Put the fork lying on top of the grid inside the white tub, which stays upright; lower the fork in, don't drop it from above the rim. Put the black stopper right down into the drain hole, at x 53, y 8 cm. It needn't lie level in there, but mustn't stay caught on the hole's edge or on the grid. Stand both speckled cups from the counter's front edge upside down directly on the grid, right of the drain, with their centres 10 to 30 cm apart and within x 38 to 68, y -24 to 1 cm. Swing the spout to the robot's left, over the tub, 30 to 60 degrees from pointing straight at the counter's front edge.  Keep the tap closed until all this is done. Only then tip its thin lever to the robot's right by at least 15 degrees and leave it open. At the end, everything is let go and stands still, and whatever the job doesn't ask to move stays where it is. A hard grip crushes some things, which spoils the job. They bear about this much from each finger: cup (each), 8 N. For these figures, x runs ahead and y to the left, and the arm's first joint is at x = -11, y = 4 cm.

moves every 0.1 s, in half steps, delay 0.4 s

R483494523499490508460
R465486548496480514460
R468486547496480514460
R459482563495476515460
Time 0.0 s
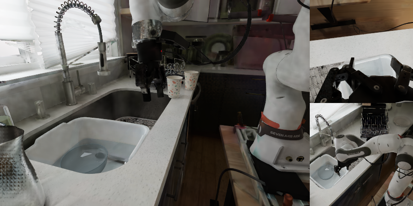C522 R503545365510597476458483411084e610441381

R449480569495472520460
R447480568495472520462
R442480575495470522471
R439478576494466524479
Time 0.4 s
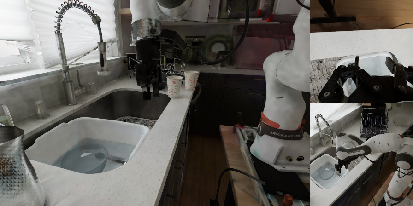C522 R500544370507597475466479408056e610441382

R443480569495468522488
R442478570494468524500
R438478573495466526500
R444478567496470524500
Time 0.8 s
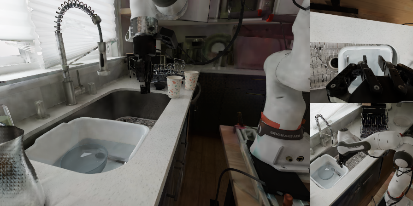C522 R493541383499597474484474405019e607441384

R442478570496468524500
R439476571497466527500
R445480563497470525500
R443480569497468525500
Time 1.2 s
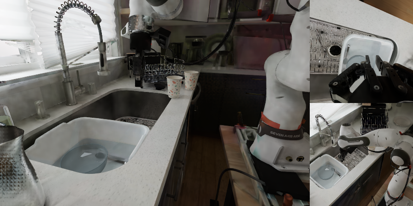C522 R486538393492596472502472404018e604442386

R439480571498466528500
R443482562500470524500
R441482568501468527500
R436482570500464529500
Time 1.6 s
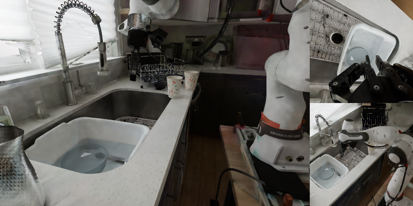C522 R481536402486594470518472406018e601443387

R446484557500470524500
R441484563501468527500
R435482565504464530500
R447484550502472525500
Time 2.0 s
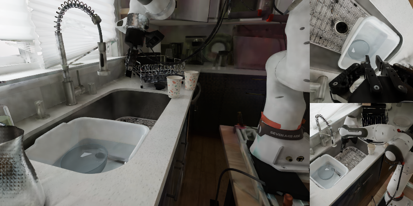C522 R474533411479592467536476410018e596444390

R449484560502470525500
R449484569503466528500
R458486558502472525500
R458486560502470525500
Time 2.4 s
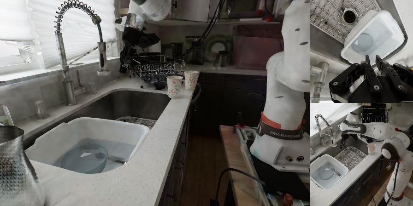C522 R467531419472589465551483416018e591445392

R455486556503468528500
R452486524501474522500
R450488495502484516500
R455492464500494509500
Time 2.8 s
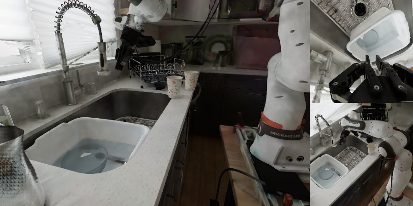C522 R462530428466586463563492423018e587448395

R458492446500498504500
R455492429500506504500
R455494420499512502500
R468496440499512502500
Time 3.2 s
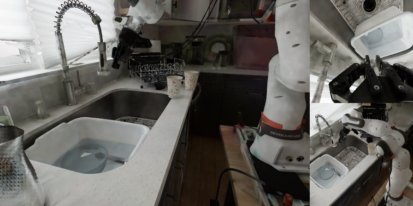C522 R457529430462584461570499429018e583449397

R466496439499514502500
R462496434501518503500
R467496448501516503500
R459496440501516503500
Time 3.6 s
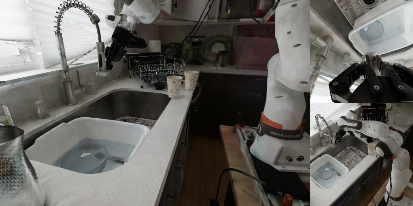C522 R451529419461583461569499428018e582449395

R451496438501518503500
R461496454502514501500
R453496454502514501500
R451496458503514499500
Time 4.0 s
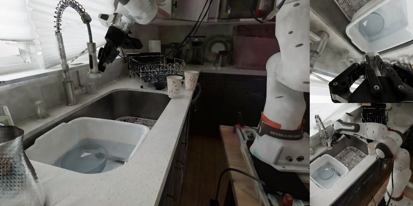C522 R446529410458583463565499424018e582449392

R446496460503514499500
R454496471502510501500
R454498475502508501500
R456498480502508501500
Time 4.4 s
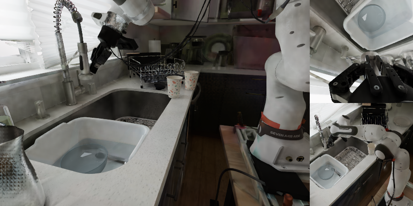C522 R440529402455583466559499420018e580450390

R457498483502508501500
R459498484502506501500
R460498486502506501500
R462498487503506499500
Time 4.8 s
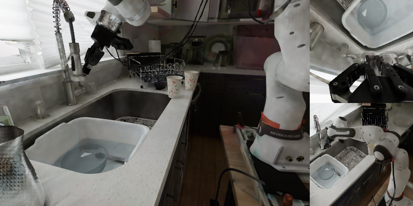C522 R437529399454583467557499418018e579450389

R464498488504506500500
R464498488504506502500
R467498492504506502500
R471498496
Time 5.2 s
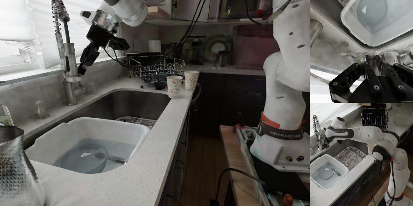C522 R433529396454583468555498417018e576451389

R477498498
R480498500
R482498501
R481498503
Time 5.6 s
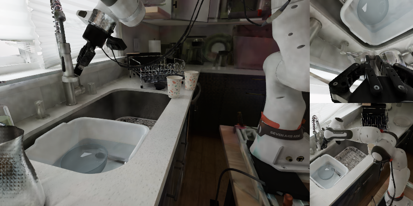C522 R431529395453583469554499416018e575452389

R481498503
R485498504
R490498507
R494498508
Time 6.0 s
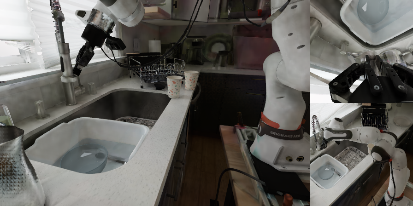C522 R430529394453583470553499415018e574452388

R498498510
R499498513
R499498513
R500498511
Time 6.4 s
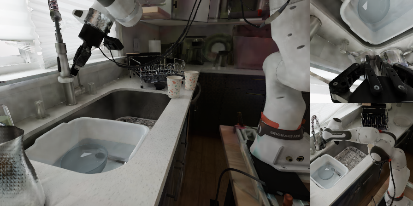C522 R429529393453583470553500415018e574453388

R500498511
R500498511
R500498511
R500498511
R518516528502504495500
R538534543505508489500
R559550555506510483500
R563550535501506483500
R573556524500506480500
R580560516501506478500
R589566521502506477500
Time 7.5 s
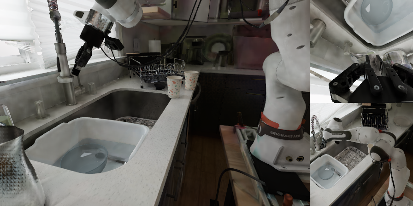C522 R431532401454586476549501413018e573453389

R583554511501504478500
R583556511501506478521
R585560512501508478521
R587568515500510476518
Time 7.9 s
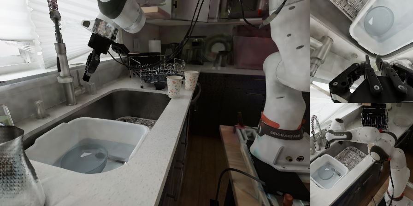C522 R437541408460590480545500410018e573453390

R579556509500508480510
R575560510500508480500
R573568509500508480500
R576578512501508478500
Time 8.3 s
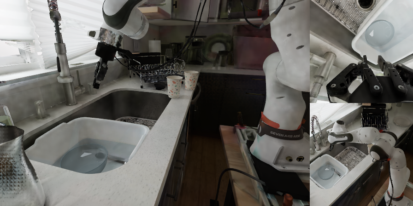C522 R444550414468593485540499408038e573453390

R567568508502508481500
R564572509501508483500
R564574509501508483500
R568582511500510480500
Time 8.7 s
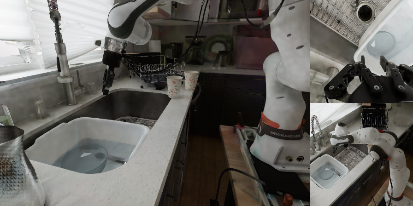C522 R450557418473596488535498406039e573454391

R561568506499508482500
R560570507500508485500
R560574507500508485500
R566582510499508482500
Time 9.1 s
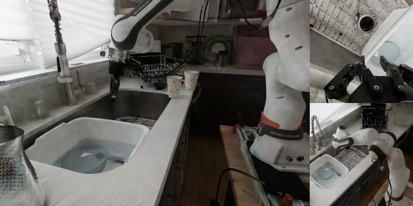C522 R455568422480598492530498405039e570455392

R561568506498506484500
R560570507498506486500
R559572509498508486500
R565580512498508486500
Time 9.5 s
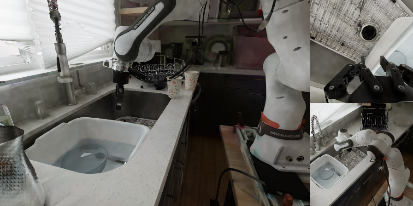C522 R460579427485599495525499403039e567458392

R560568507497508488500
R560570507497508488500
R562572508495508487500
R564576509495508487500
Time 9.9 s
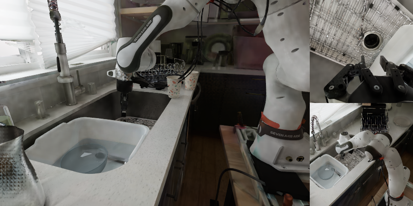C522 R465589431490599497521499402039e563461393

R558566507494508489500
R554560502493506490500
R550550496493506492500
R545542492493506492500
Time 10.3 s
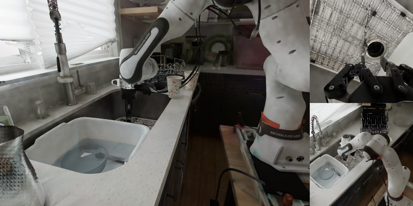C522 R470600435494600498518499402039e559465395

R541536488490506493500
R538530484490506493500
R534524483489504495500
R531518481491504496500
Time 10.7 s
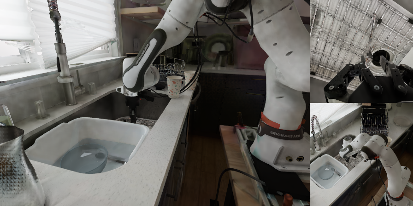C522 R474609439497600499515500401039e556469397

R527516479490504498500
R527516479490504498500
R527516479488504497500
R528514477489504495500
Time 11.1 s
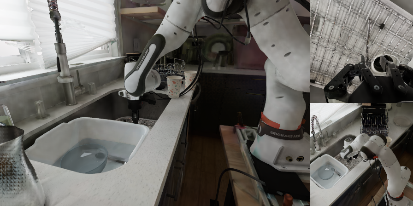C522 R477613441499600499513499401039e555471398

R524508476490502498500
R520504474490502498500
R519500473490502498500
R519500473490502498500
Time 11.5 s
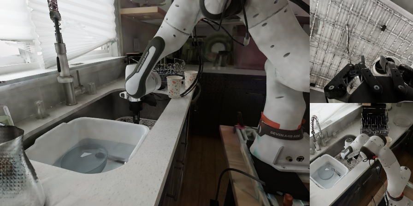C522 R478616442500600499512499401039e554472399

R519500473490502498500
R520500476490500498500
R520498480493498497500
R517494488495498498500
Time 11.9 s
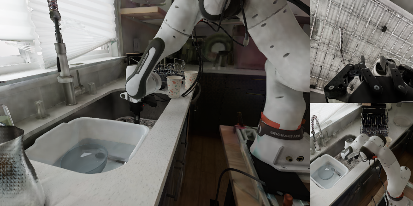C522 R478616442500600499512499401039e554472399

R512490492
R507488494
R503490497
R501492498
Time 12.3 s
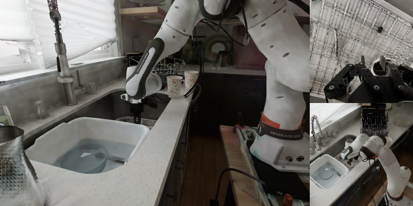C522 R480617439501600496510496401039e554472399

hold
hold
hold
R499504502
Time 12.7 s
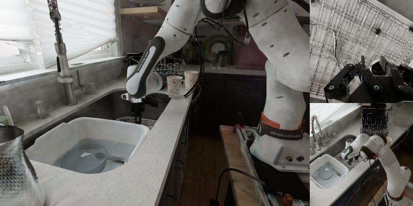C522 R481616438501600495511495401039e554471399

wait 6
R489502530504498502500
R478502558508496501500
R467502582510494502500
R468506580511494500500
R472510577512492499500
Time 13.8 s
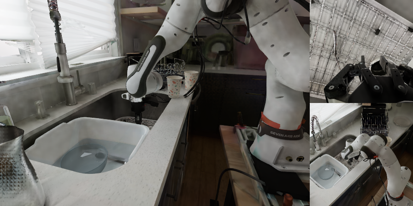C522 R481616438501600495511495401039e555471399

R476512568510492498500
R477510560511492496500
R480508555511494496500
R483508547509494495500
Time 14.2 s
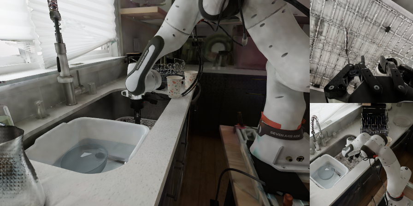C522 R478614448498600498513498401039e554473402

R484508541508494497500
R486508535508494497500
R489506534508496497500
R489506534506496496500
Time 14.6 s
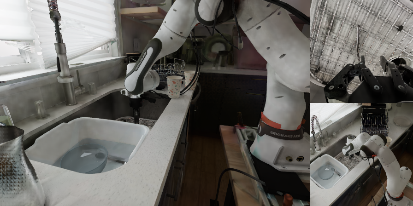C522 R476615455498600501514501401039e553476404

R489506534506496496500
R491506529506496496500
R494506524506496496500
R494506517506496496500
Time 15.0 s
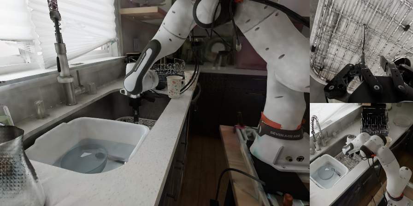C522 R474615458498600502515502401039e552477405

R493506515506496496500
R494506513504496495500
R494506513504496495500
R495506511
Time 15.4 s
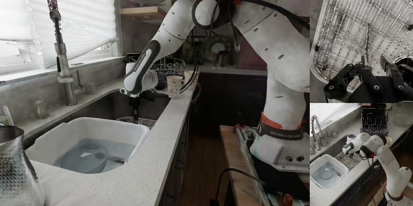C522 R474615460498600503516503401039e551478405

R497504507
R498504504
hold
hold
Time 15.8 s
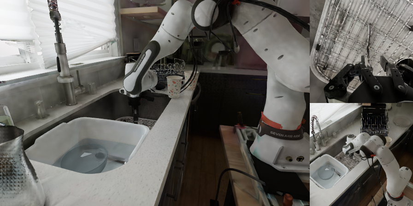C522 R473615461499600504518504402039e551479405

R502498496
R501496498
hold
hold
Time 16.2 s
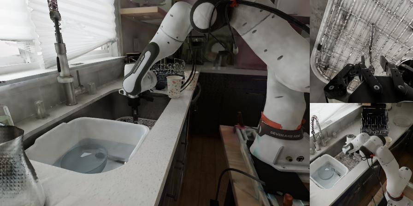C522 R473616462500600505518505402039e550480406

hold
hold
hold
R503528499500498500500
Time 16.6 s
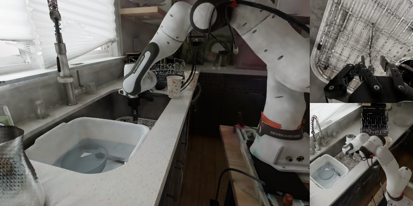C522 R473616462500600505518505402039e550480405

R505558502500494500500
R505560502502494501500
R498568504501494503500
R490568507500494504500
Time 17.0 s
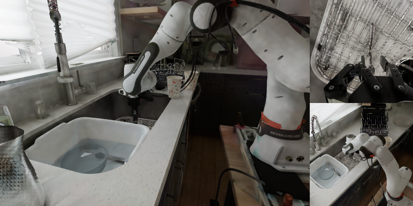C522 R473617462500600505518505402039e550481405

R486550507500496504462
R485532509499496506462
R485518509499496506465
R486510507499496508474
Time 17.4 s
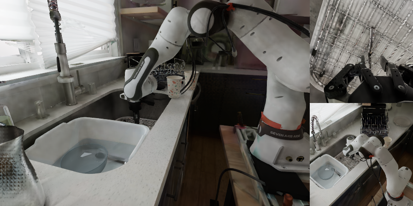C522 R476625461502600505518505402037e548484406

R487506505499496508483
R489508506499496506491
R492508503498496505493
R495508502498498504493
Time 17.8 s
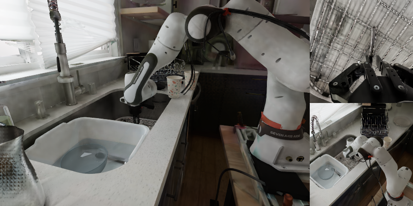C522 R475627462502600506519505402010e547487407

R497508501499498502493
R500508500
R501508498
R501508498
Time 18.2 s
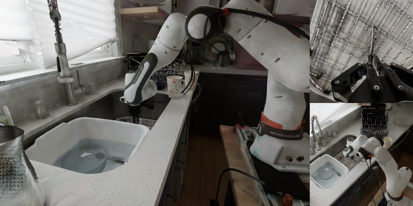C522 R474627463499600505520505402008e547487408

R502508496
R502478496
R500448496
R501418492
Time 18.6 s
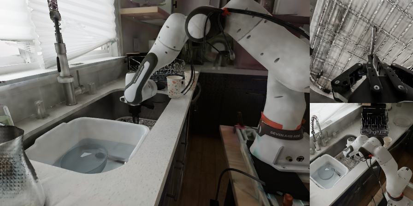C522 R473627463499600505520505402008e548486408

R504390491
R509398489
R519418487
R527446488
R530464487501500494493
R529472489501500494493
R526472492501500494493
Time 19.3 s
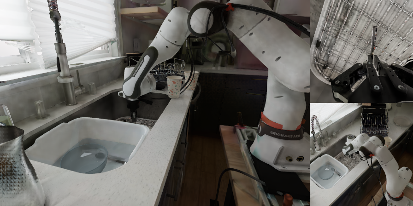C522 R470618463496600505520505402008e549483407

R521470492
R515474496
R508482497
R505494498
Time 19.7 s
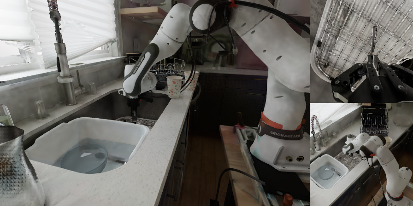C522 R472616462498600505520505402008e551479406

hold
R497508501
R495508502
R492506503
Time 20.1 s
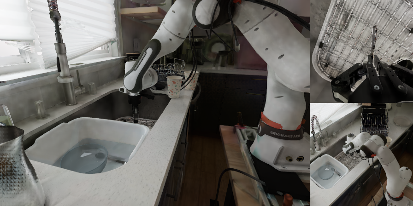C522 R474612461499600505521505402008e552477405

R492506503
R494506504
R494506504
R493506506
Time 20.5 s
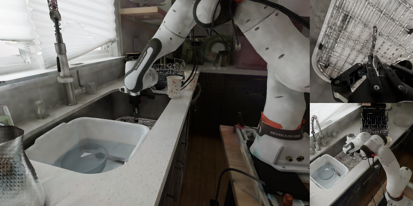C522 R475613461500600504520504402008e552477405

R493506506
R491504505
R494502504
R494500504
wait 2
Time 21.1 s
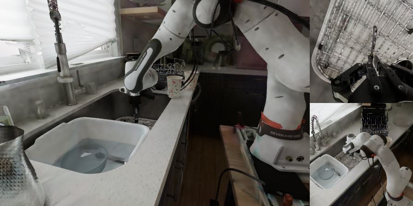C522 R474613461500600505520505402008e552477405

hold
hold
hold
R492460474496490500493
